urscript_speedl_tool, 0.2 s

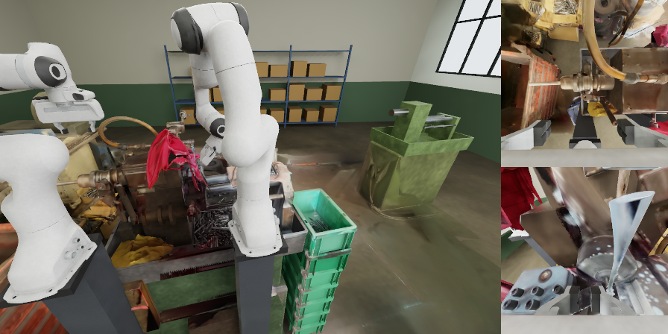R -258 468 894, -66 70 -28, -21 19 96, 12. L -667 250 771, 0 100 -1, 98 0 22, 78. Camera 570, 0 47 88, 100 0 0

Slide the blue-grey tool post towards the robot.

speedl(in_tool([-0.005, -0.029, 0.004, 0.01, 0.01, 0.00]), a=5) # right
rq_move(210) # right
speedl(in_tool([0.000, 0.000, 0.000, 0.00, 0.00, 0.00]), a=5) # left
rq_move(0) # left
